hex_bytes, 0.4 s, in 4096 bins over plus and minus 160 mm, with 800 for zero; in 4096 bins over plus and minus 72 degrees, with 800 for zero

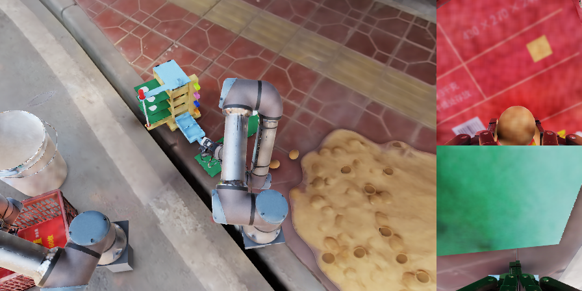R 25 1361 821, -40 71 58, -82 -1 -57, 0. L -811 1503 302, 26 96 -2, 7 0 100, 47. Camera 1546, 5 85 52, 100 -6 0

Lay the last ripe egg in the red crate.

78C804895800800800FFE7F38017D58008008004FF
